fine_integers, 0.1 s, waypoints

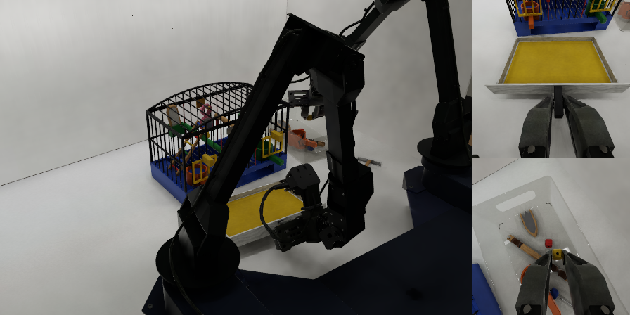R 451 -325 76, 50 -32 -80, -52 -85 1, 15. L 107 36 53, 80 -8 -59, -9 -100 1, 12. Camera -485 553 668, 72 -48 -50, -56 -83 0
45072,-32465,7580,27182,-7630,8955,1459,10685,3606,5258,27526,-1113,13968,1184

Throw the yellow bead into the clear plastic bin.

45974,-32468,5363,27399,-7303,9286,0,12296,446,4655,27659,-813,14016,0
